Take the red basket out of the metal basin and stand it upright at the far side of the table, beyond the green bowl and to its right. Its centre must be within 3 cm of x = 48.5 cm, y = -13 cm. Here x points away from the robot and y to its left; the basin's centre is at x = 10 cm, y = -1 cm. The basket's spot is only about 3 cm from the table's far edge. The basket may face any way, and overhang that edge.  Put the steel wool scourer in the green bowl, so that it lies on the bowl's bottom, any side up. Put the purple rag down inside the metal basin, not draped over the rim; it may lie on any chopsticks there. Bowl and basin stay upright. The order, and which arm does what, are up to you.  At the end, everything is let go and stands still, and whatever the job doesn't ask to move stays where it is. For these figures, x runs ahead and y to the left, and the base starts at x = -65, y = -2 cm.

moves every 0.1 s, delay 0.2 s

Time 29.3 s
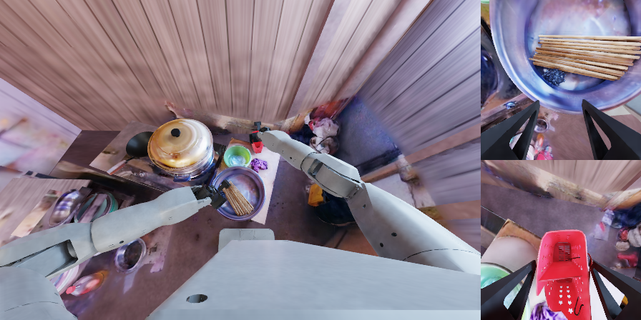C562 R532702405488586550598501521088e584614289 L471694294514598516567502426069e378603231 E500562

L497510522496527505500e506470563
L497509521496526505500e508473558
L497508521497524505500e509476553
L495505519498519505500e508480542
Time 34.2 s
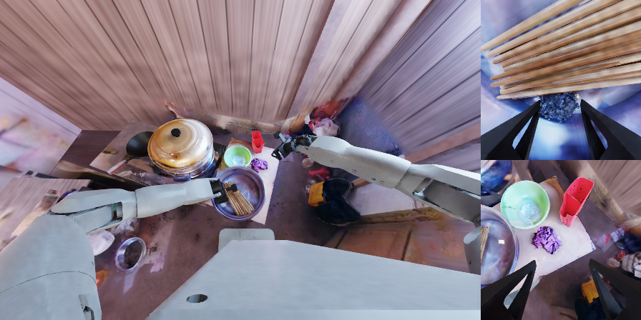C562 R557676361463586535570501571088e647590268 L473719301504600501534500406065e391605257 E500562

R506492499501498500500 L500498500e501502496
R506493497 L500499498
R505495498501499500500 L500499497
R503498498 L501498500
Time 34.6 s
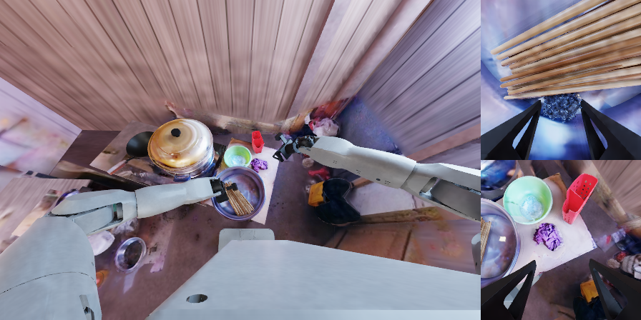C562 R559676359463587533568501574088e648588268 L473718302504600502534501406065e391606256 E500562

R502498500 L501497501
R501497501 L500498501
R501497501 L500498501
R501497502
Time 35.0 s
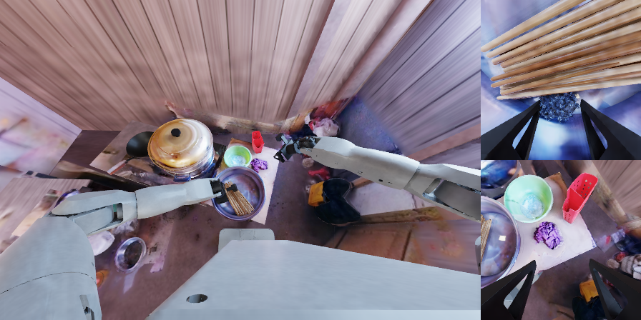C562 R560676358462587533567501574088e649587267 L473719301504600502534500406065e391606256 E500562

R501498501
R500498501
R500498501
R500498500
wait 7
L500498500500500500495
L500498500500500500495
L500498500500500500492
L500498500500500500492
L500498500500500500492
L500498500500500500492
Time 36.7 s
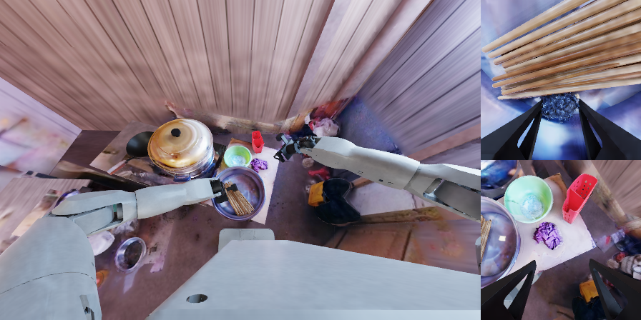C562 R560675358462586533567501574088e650587267 L473718301504600502534500406055e391606256 E500562

L500498500500500500492
L500498500500500500492
L500499500500500500492
L500499500500500500492
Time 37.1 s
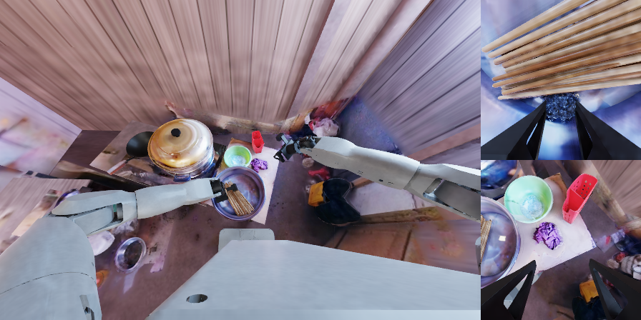C562 R560675358462586533567501574088e650587267 L473718301504600502534500406042e391606256 E500562

L500498500500500500492
L500498500500500500495
L500498499500500500495
L500489500500500500506
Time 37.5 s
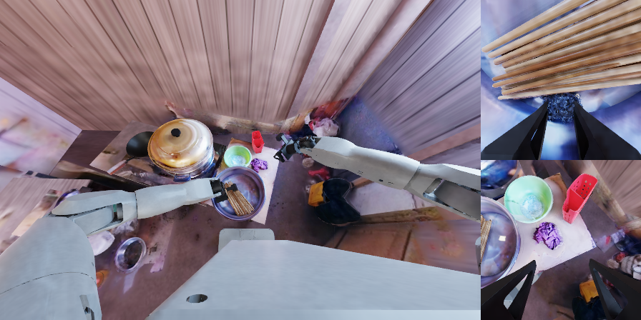C562 R560675358462586533567501574088e650587267 L473718301504600502534500406038e391606256 E500562

L500479500
L500467501
L500458509502499498500
L503451515504498495500
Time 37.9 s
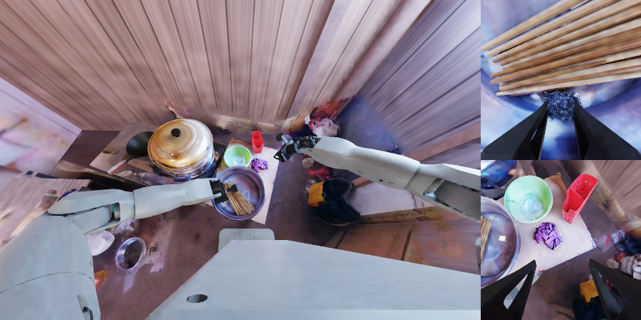C562 R560675358462586533567501574088e650587267 L473716298504600499534498406038e389603257 E500562

L505451514505496492500
L503466507504496493500
L502478497501497494500
L500490495500499497500
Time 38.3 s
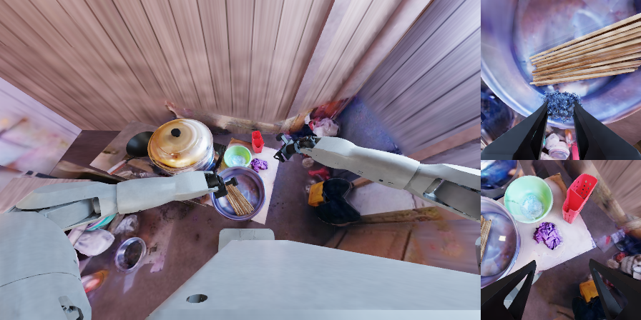C562 R560675358462586533567501574088e650587267 L476698304511599505537501407038e384594259 E500562

R500498501 L500496499e498500494
L500497502e500502496
hold
L499500497
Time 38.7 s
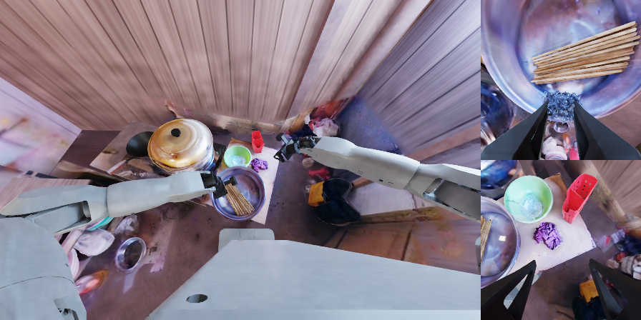C562 R560675358462586533567501574088e650587267 L476695303515599506538500408038e381593256 E500562

L499499498
L499498500
L499498500
R500498500
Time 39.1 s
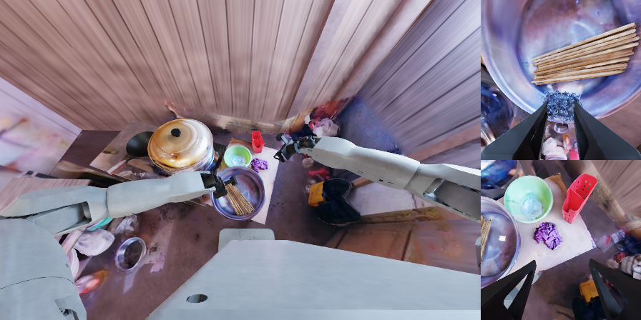C562 R560675358462586533567501574088e650587267 L476695303515599506538500408038e381593255 E500562

hold
R500498500
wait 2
L504497510500496499500
L507496521501491499500
L511496531503488498500
L515498533503487497500
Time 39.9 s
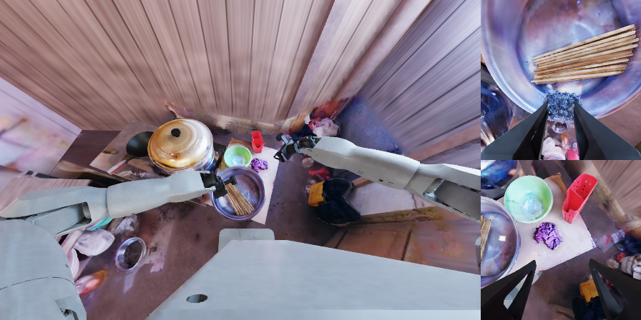C562 R560675358462586533567501574088e650587267 L476694304515599506542499409038e382594255 E500562

L515499525502489497500
R500498500 L514499525502489498500e514504515
L514498530502488498500e515501520
L515494535503488497500
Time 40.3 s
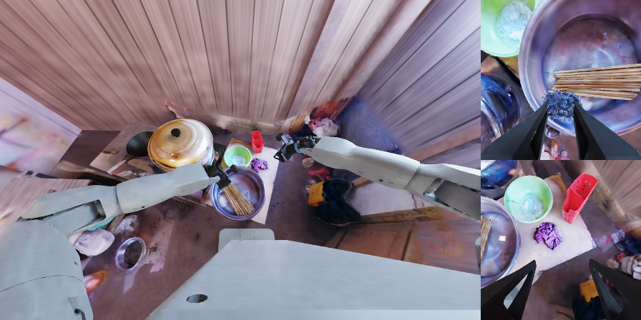C562 R560675358462586533567501574088e650587267 L480693317516598514558502418038e386599257 E500562

L516489544506488497500
L516494536503487497500e517503517
L515499528502488497500e516500519
L516496530502489497500
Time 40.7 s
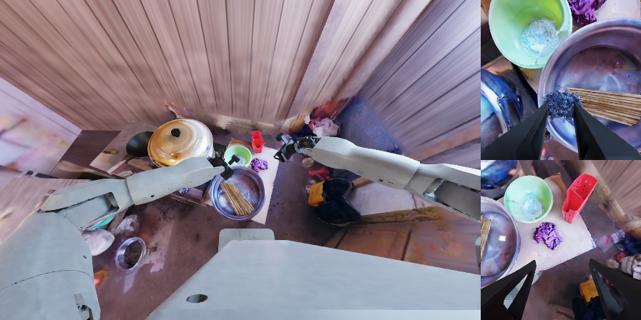C562 R560675358462586533567501574088e650587267 L484692331516597521572503430038e391601262 E500562

L515490542505487497500
L515491539504487497500
L517497531503488497500e520500520
L517501529502488497500e521498521
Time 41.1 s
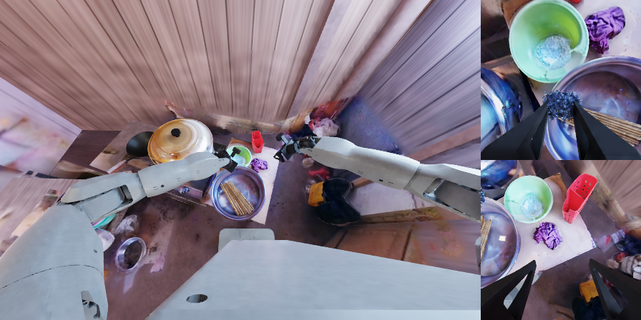C562 R560675358462586533567501574088e650587267 L488691344515595527583503444038e398604268 E500562

L515497533503489498500
L515497541505489498500
L515507536503489497500
L515516531502490498500
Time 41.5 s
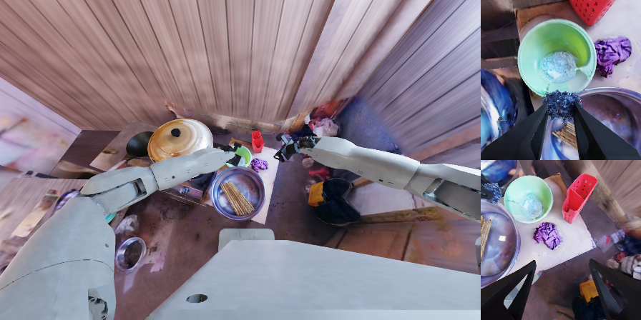C562 R560675358462586533567501574088e649587267 L492693355513594532591502459038e406606274 E500562

L512512517501494499500e520502511
L510518510
L507525511
L503528518502498500500
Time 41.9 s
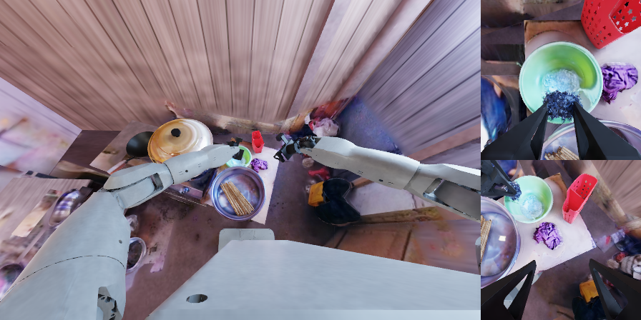C562 R560675358462586533567501574088e649587267 L496699364511593535595500469038e415609278 E500562

L507519510
L508517505
L507519503
L504519504
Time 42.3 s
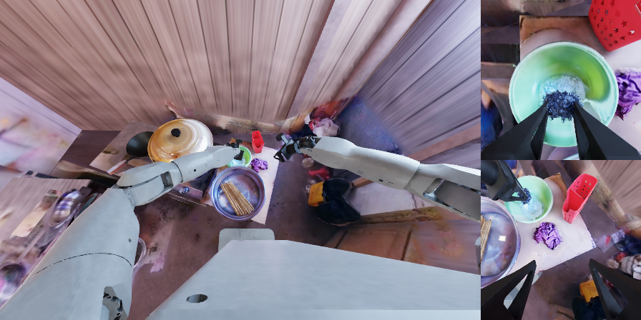C562 R560675358462586533567501574088e649587267 L496708370510593536596501471038e422611280 E500562

L504515504
L505511504
L505507503
L505506501
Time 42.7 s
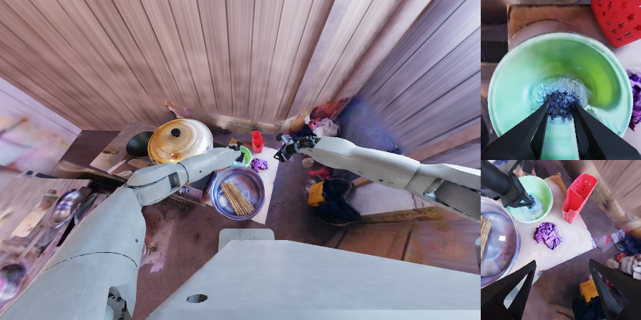C562 R560675358462586533567501574088e649587267 L497715371510593536596501471038e427614281 E500562

L504506500
L503506500
L503506500
L504504501
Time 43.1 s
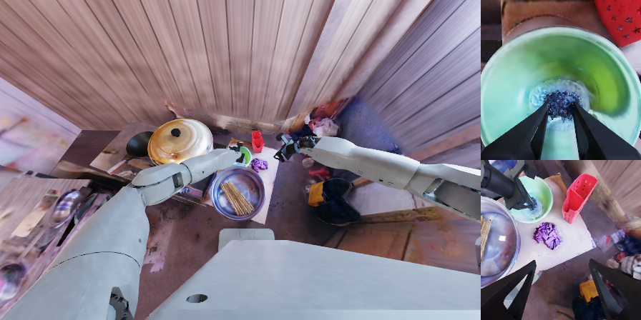C562 R560675358462586533567501574088e649587267 L497719371510593536596501471038e429615281 E500562

L504501501501500499523
L504499501501500499523
L503498501500500500515
L503498501
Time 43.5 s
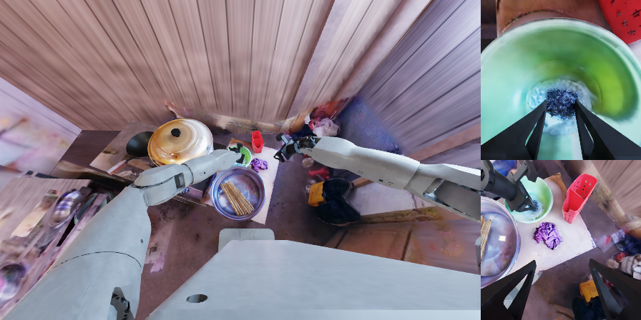C562 R560675358462586533567501574088e649587267 L497721371510593536596500471052e430615281 E500562

L503498501
L503497501
L502497501
L501498501
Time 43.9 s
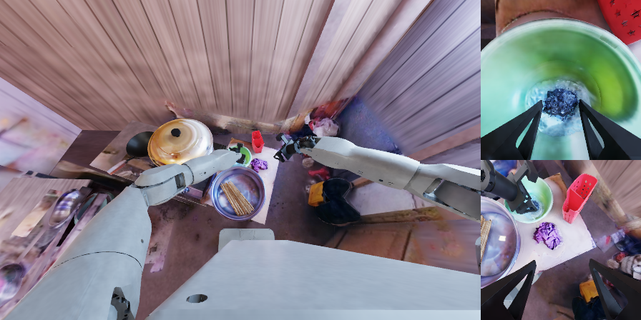C562 R560675358462586533567501574088e649587267 L498721371511593536596500471060e431615281 E500562

hold
L501498500
L500498500
hold
L500498500
hold
L499498500
hold
L499498500
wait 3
L500486499
L500474498
L499465497
L495459501
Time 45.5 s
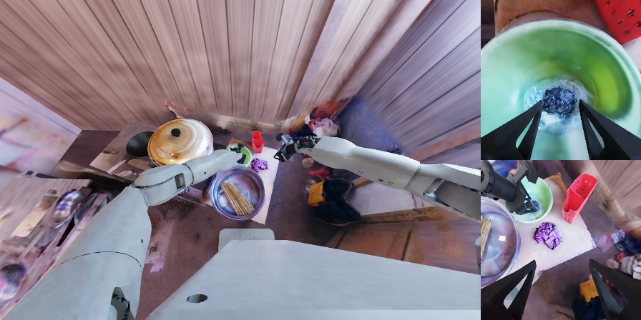C562 R560675358462586533567501574088e649587267 L499719369510593535596501471060e429615281 E500562

L495460501
L494463494
L493464487
L491466485
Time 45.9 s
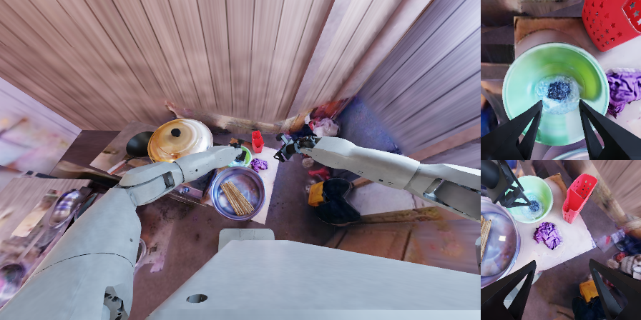C562 R560675358462586533567501574088e649587267 L499705369510593536596501471060e421611280 E500562

L486472480501500500500
L484477475502499500500
L483481472
R499501501500497500500 L481487468501499499500
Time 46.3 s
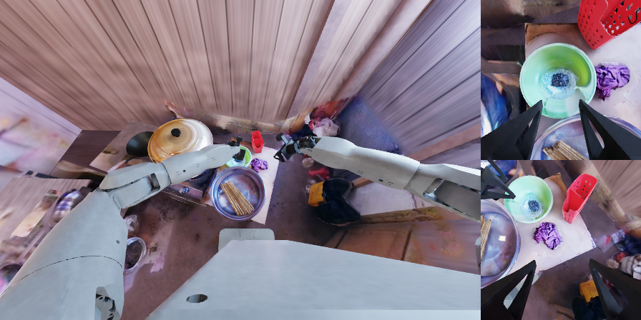C562 R560675358462586533567501574088e649587267 L496692362511592537596501471060e411608277 E500562

R497504501499495499500 L481489467
R497505503500495498500 L479491466
R494507505500493498500 L479492467501499500500
R489509504499490499500 L481491467
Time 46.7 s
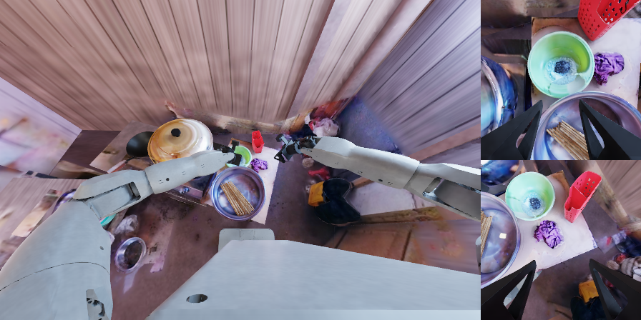C562 R560677358462587531564501577088e649587268 L490687350511592539596500471060e400605269 E500562

R489511505499489498500 L481491466501499500500
R490511507500489498500 L480491467
R489511507500488498500e484509511 L480491466501499500500
R489511507500488497500e483512509 L480491467e477490472
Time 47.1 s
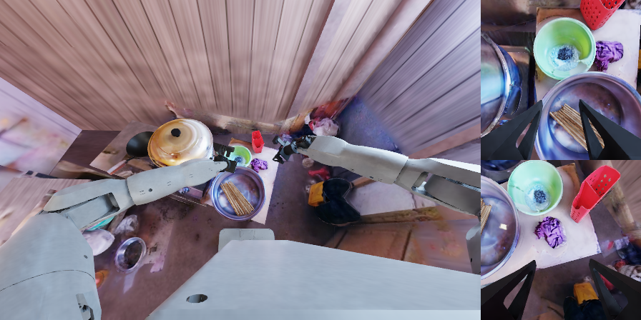C562 R558682358460589524553501585088e645587273 L484683338512591540596500472060e390602260 E500562

R488513506500489497500 L480491466502499500500e478489471
R488519499498488498500 L481492464
R488517500498488498500 L481491465
R489513506500488497500e480511510 L480490467501499500500
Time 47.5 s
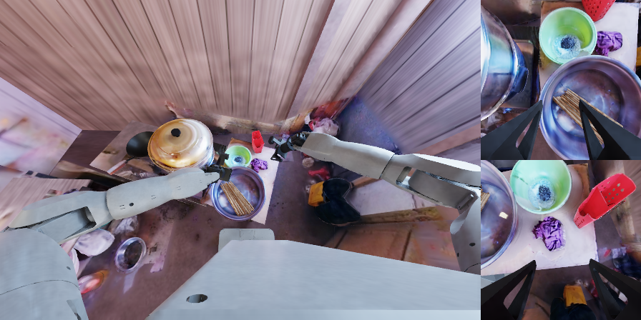C562 R554687361460590517538499593088e639590277 L478680325512590542596500473060e382598251 E500562

R488510509500488497500e479513508 L480490467
R486513506499489499500 L480491466501499500500
R489517498498490498500 L482492469
R492511501500492498500 L485493474501499500500
